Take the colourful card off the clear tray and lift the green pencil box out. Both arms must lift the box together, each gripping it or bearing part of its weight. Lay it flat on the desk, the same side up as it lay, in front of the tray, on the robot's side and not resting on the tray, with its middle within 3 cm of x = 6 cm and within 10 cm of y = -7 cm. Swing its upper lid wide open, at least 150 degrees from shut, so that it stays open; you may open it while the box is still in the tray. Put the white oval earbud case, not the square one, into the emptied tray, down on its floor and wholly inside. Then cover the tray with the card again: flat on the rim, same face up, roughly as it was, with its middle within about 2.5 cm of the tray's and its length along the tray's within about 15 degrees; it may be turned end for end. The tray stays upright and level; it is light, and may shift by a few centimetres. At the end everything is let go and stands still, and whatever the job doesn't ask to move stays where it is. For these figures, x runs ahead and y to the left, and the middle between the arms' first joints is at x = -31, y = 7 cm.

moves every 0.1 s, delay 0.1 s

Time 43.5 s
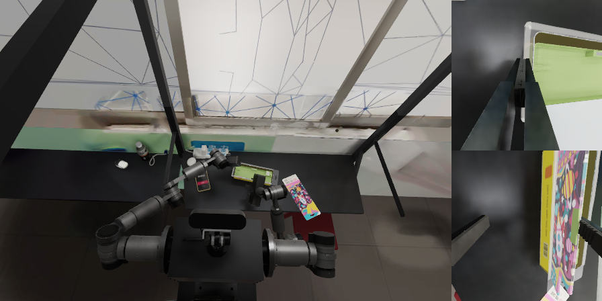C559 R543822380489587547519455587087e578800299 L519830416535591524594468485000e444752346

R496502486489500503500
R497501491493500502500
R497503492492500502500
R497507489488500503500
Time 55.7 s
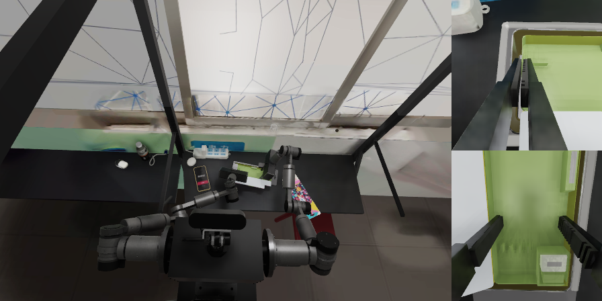C559 R562834406479598504520500598058e585777337 L523833416514574566598499480002e453773325

R500500500500500500515
R500490500500500499515 L499491500500500499498
R500480500500500498515 L498482500
R497462501499500495515 L497471501499500495498
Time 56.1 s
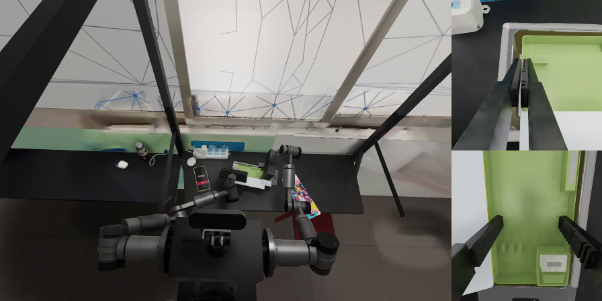C559 R562832406480598503519501598058e585776338 L523831415515574566598498481002e452773325

R495447501498500492515 L496460501498500491498
R494448502500500495515 L493458501499500495498
R494452503501500498515 L492459501499500499498
R495456501500500499515 L494458501
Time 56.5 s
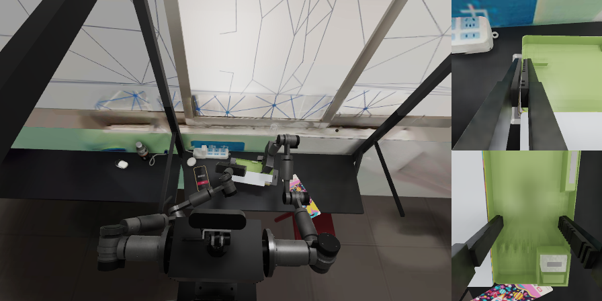C559 R560812406488599502520501598058e582767345 L521814415521574564597490480002e449775326

R495458500500500500515 L495459500
R497476484500500500515 L497475484
R500492469500500500515 L499491470e495512492
R500499463500500500515 L499500464e495517487
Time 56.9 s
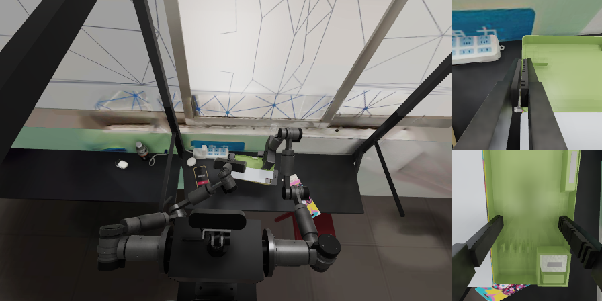C559 R558798402488599502519500598058e580762347 L519800411521574564598489481002e451774326

R499501462500500500515 L498502462
R499515470501500502515 L498513471501499502498
R500529479501500505515 L497523480501500505498
R499537485501500506515 L497527485501500506498
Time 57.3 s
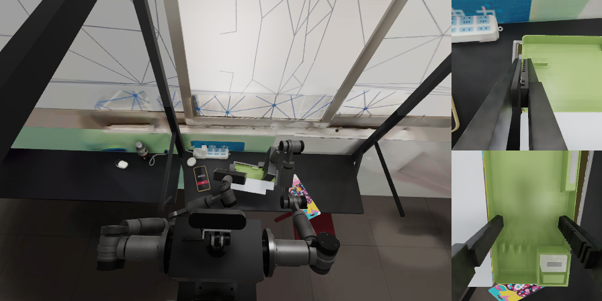C559 R558802388486599503519500598058e580774339 L519804397519574565598491481002e449780319

R498541487501500506515 L496531489501500506498e503511479
R497530483500500503515 L496525484501500504498e503514473
R496520477499500501515 L496519478
R496517476500500500515 L494517477
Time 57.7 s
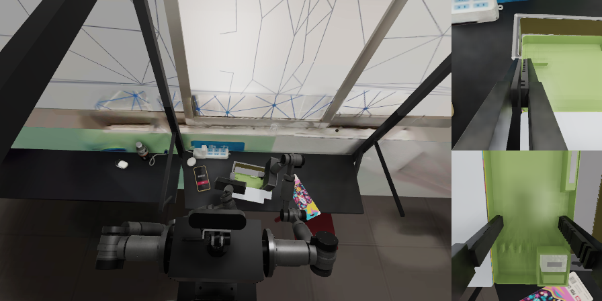C559 R557816381480598504519500598058e581786327 L518815390514574566598498481002e449786311

R496516477500500500515 L494516478
R496520479500500500516 L494520479e500514465
R496523480500500500516 L495523480e500513463
R497525486500500500516 L497525487
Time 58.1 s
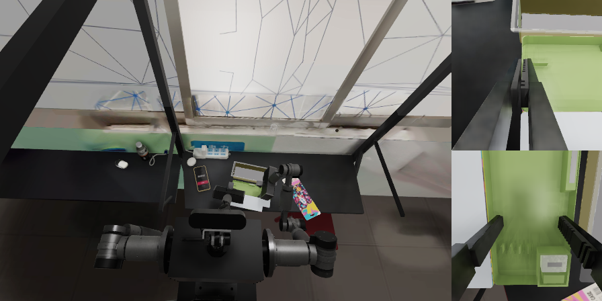C559 R555824371480598504519500598057e581792318 L516822380514573566598498480002e447791301

R499526493500500500516 L497527494
R500520497500500500516 L498521498e502503480
R500514499499500500516 L499514500e507501478
R500509500500500500516 L499509500
